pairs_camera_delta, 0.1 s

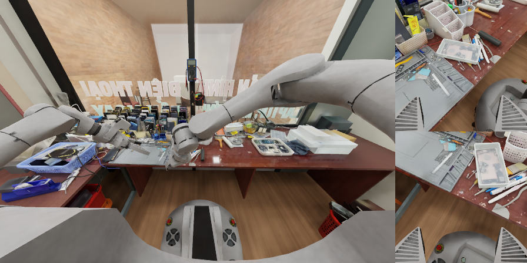R -114 193 641, -21 52 83, 90 -22 37, 119. L -325 99 664, 47 44 76, 68 37 -63, 119. Base. Camera 618, 0 -87 -50

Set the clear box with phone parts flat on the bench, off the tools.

R: position x=+0 y=+0 z=+0 rotation rx=+0.0 ry=+0.0 rz=-0.1 grip=-1 | L: grip=-1 | base forward=+9 left=-3 turn_left=+0.1
